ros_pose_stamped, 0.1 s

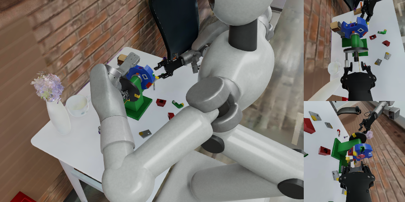R 358 -162 135, 53 84 -15, 33 -5 94, 41. L 405 94 198, 22 -53 -82, -97 -1 -26, 35. Camera -76 710 983, 32 -60 -73, -88 -47 0
right_pose: {position: {x: 0.3575, y: -0.1616, z: 0.1350}, orientation: {x: 0.322, y: 0.685, z: 0.649, w: 0.082}}
right_gripper: {position: 0.0414}
left_pose: {position: {x: 0.4048, y: 0.0943, z: 0.1976}, orientation: {x: 0.652, y: -0.696, z: 0.282, w: 0.106}}
left_gripper: {position: 0.0345}

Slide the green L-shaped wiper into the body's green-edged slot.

right_pose: {position: {x: 0.3352, y: -0.1622, z: 0.1236}, orientation: {x: 0.386, y: 0.673, z: 0.629, w: 0.040}}
left_pose: {position: {x: 0.4048, y: 0.0943, z: 0.1974}, orientation: {x: 0.652, y: -0.696, z: 0.282, w: 0.105}}
left_gripper: {position: 0.0355}
